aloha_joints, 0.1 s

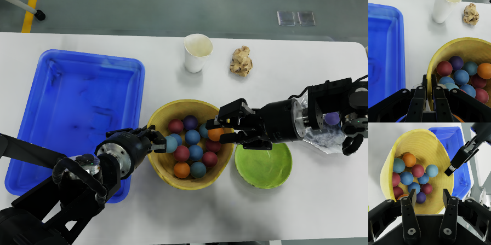R joints 72 -7 -15 76 0 7 -12, 306 85 190, 5 72 -70, 37 64 68, 52. L joints -5 39 -48 -104 -80 24 -21, 321 229 142, 54 -31 -78, -17 -95 26, 9. Camera 158 198 714, 30 -8 -95, -1 -100 8
[-0.095, 0.673, -0.831, -1.818, -1.392, 0.421, -0.373, 0.10, 1.254, -0.129, -0.266, 1.332, 0.007, 0.130, -0.209, 0.59]

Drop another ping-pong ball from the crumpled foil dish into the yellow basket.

[-0.095, 0.673, -0.831, -1.818, -1.392, 0.421, -0.373, 0.00, 1.280, -0.306, -0.284, 1.480, 0.031, 0.073, -0.236, 0.60]
